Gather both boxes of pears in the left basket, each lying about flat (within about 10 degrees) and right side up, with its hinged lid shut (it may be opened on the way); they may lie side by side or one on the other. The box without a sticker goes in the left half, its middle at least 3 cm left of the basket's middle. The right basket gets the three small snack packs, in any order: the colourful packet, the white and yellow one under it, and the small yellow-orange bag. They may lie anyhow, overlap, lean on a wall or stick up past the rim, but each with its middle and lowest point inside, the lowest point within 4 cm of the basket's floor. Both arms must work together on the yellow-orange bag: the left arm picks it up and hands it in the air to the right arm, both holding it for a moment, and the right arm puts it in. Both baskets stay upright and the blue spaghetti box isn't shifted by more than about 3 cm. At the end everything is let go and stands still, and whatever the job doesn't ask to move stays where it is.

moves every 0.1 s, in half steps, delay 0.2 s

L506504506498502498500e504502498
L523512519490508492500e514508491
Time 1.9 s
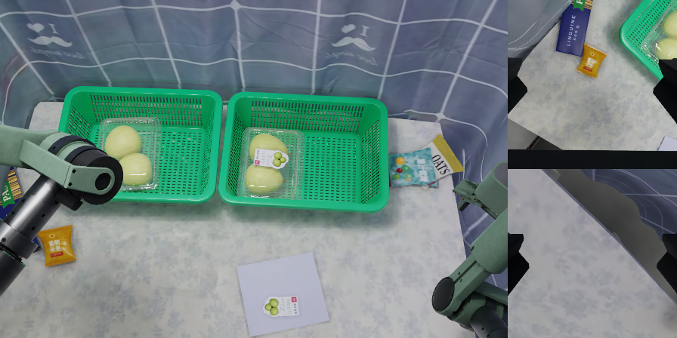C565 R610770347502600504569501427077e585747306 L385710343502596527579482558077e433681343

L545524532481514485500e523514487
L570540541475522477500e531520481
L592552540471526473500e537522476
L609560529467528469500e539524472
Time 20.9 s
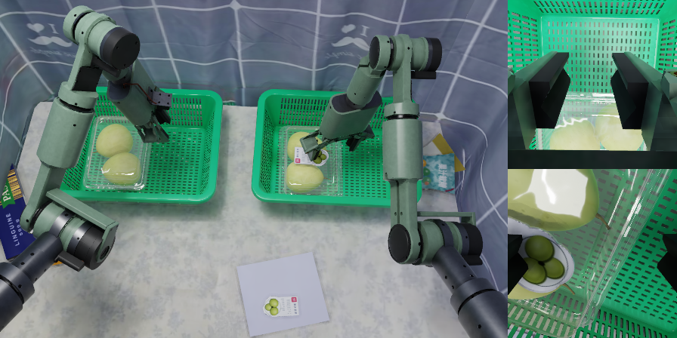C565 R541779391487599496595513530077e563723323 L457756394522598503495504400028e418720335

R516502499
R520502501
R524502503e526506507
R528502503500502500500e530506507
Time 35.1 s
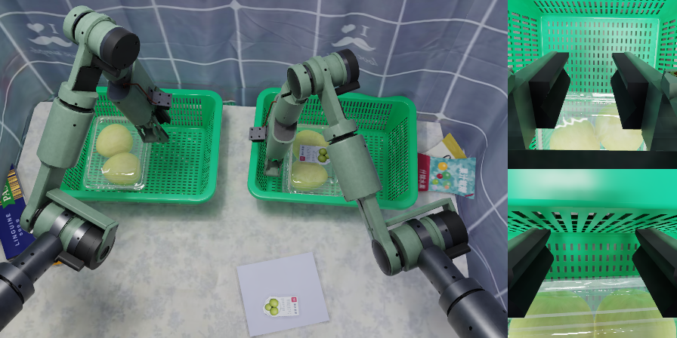C565 R509781391489599511509490599052e556724320 L457756394522598503495504400028e418720335

R480498499e502494506
R482500499e502494506
R484500499
R486500499
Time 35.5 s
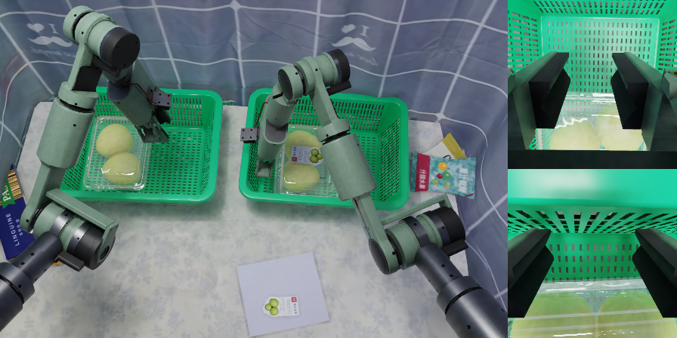C565 R505781391487599510509491599052e555723321 L457756394522598503495504400028e418720335

R486500499500500502500
R486500499
R488500499
R490498498
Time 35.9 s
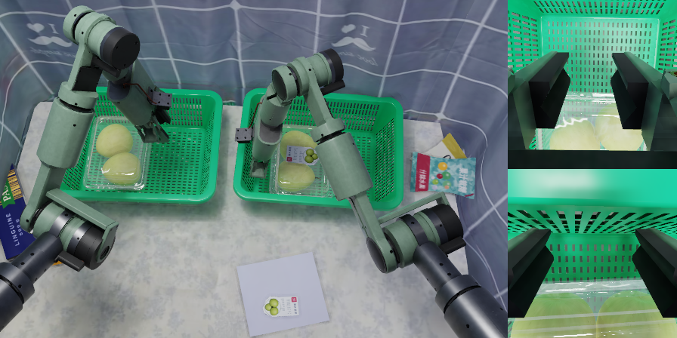C565 R502781390487599511509491599052e554722321 L457756394522598503495504400028e418720335

R490498500
R492500500
R492500500
R492500498
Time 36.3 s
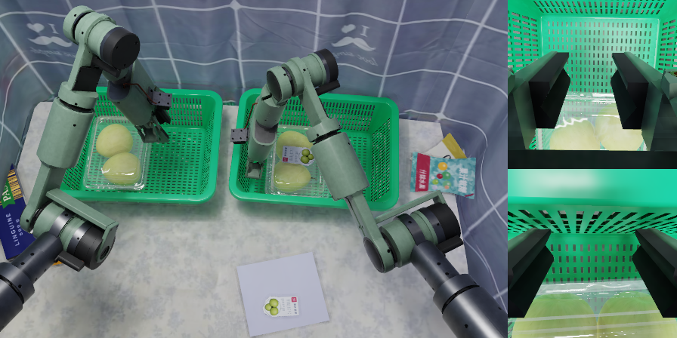C565 R500781390487599510509491599052e552721321 L457756394522598503495504400028e418720335

R494500498e506500504
R496500498e508500506
R498498502
R496500502500500502500
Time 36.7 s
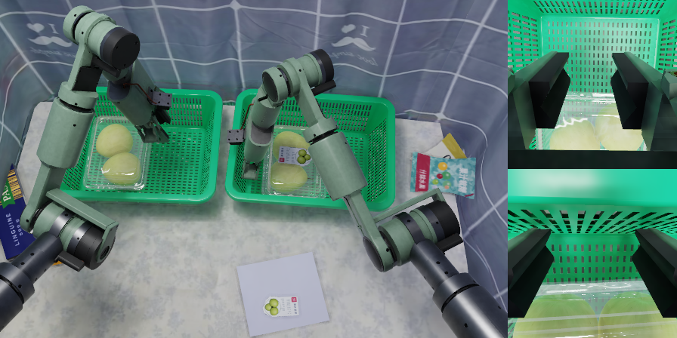C565 R498781390487599510509491599052e552720321 L457756394522598503495504400028e418720335

R494500500
R494500498
R496500500
R496500502
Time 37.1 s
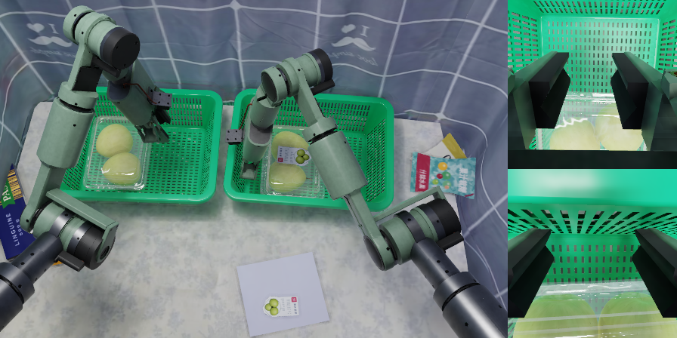C565 R497781390486598510509491599052e552720321 L457756394522598503495504400028e418720335

R494500500
R494498498
R496500498
R496500500
hold
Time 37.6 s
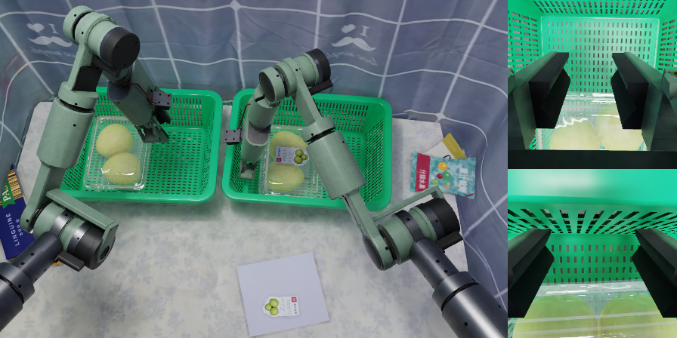C565 R496781390486598511509491599052e552719321 L457756394522598503495504400028e418720335

hold
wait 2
R512498499500502498500
R524498499500502496500
R528498499500502494500
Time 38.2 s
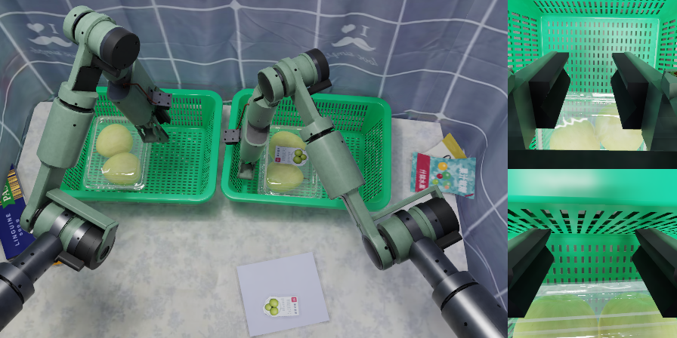C565 R496781390486598510509491599052e552719322 L457756394522598503495504400028e418720335

R528498499500502494500
R524498501
R524500501500502496500
R526500501
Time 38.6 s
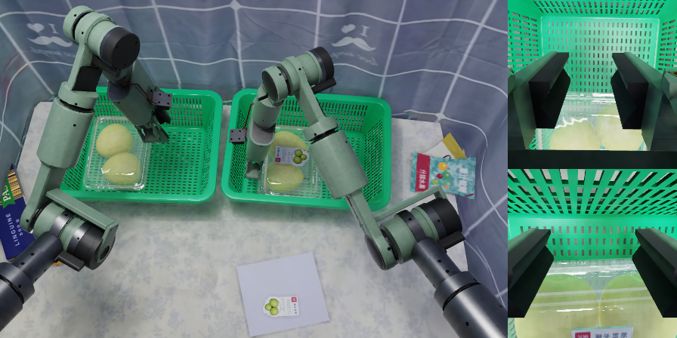C565 R500780389489599510510491599052e553720322 L457756394522598503495504400028e418720335

R528500501
R520500499
R520500499
R526500501
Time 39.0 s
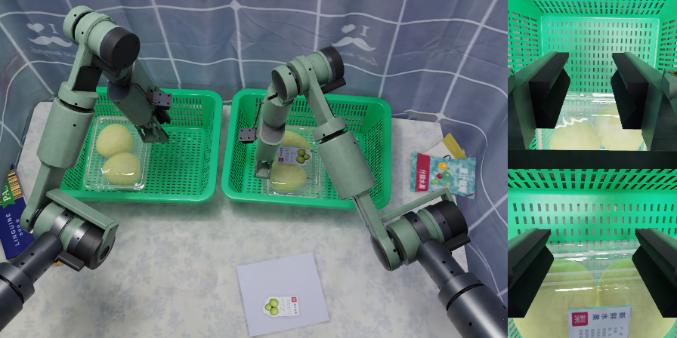C565 R505779390490599511511490599052e556722322 L457756394522598503495504400028e418720335

R528502501
R526502501
R528502501
R514492499
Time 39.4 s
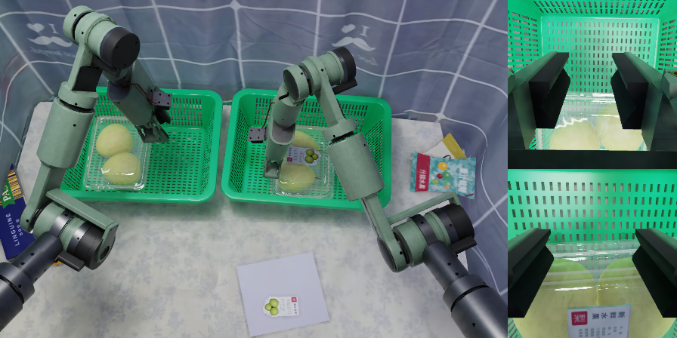C565 R510779390490599511511490599052e559724322 L457756394522598503495504400028e418720335

R500484500
R496462500500500498483
R500444500500500498483
R514440501504502508464
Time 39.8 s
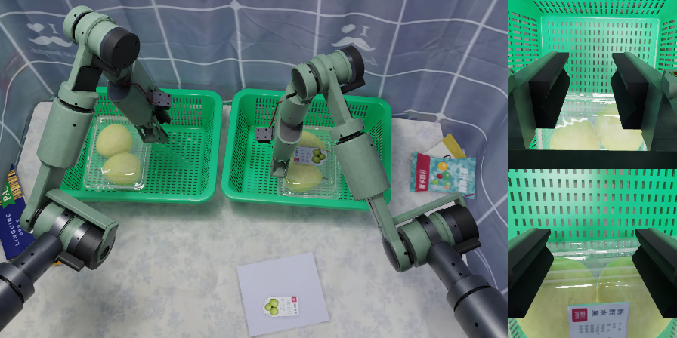C565 R513777389491599510511491599050e561725322 L457756394522598503495504400028e418720335

R528442501509502516479
R540452500509502516488
R548460498507502514500
R530478499502500508500
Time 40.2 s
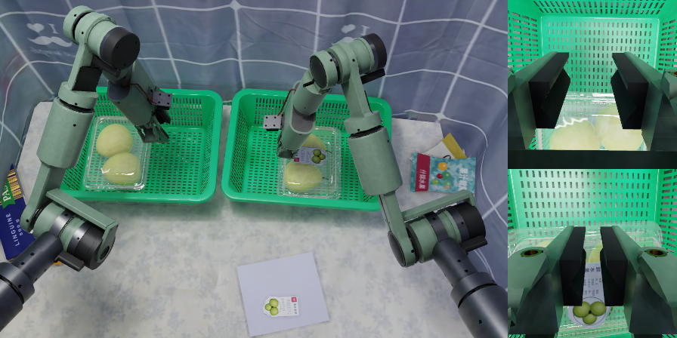C565 R517765390485598515512487598009e563724323 L457756394522598503495504400028e418720335

R508498500
hold
hold
hold
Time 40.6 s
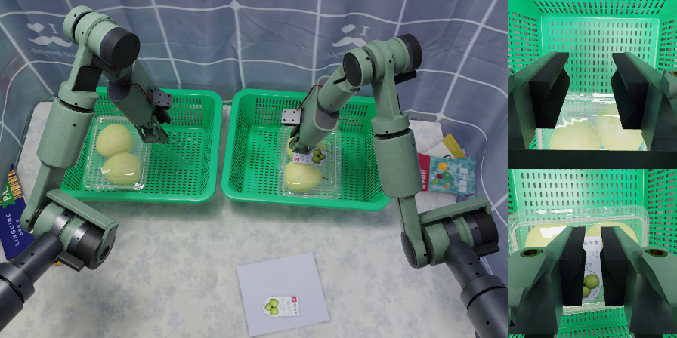C565 R522760390480597517514486598010e568727323 L457756394522598503495504400028e418720335

R506494502e500502498
R528484507504498504500e500508494
R558474509506496508500e503516486
R586476508506496510500e505520484
R610482503506500510500e507522482
R624496492504506510500e509524482
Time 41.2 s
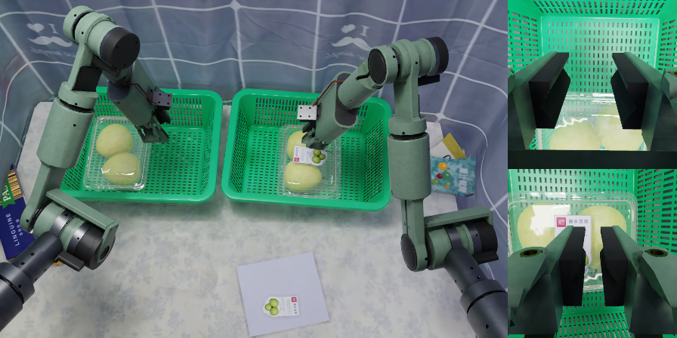C565 R530756391476595519510483598010e569728322 L457756394522598503495504400028e418720335

R621506483502506510500e511522481
R599516478498506506500e509516486
R561512483498506504500e506510492
R522506493e502504496
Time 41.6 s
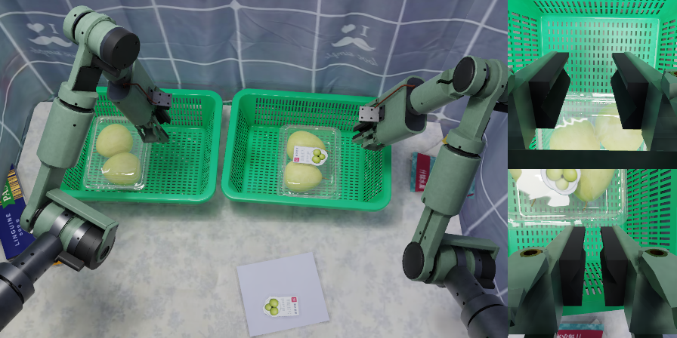C565 R555756389470593523513480597010e570733318 L457756394522598503495504400028e418720335

R504502500
hold
hold
hold
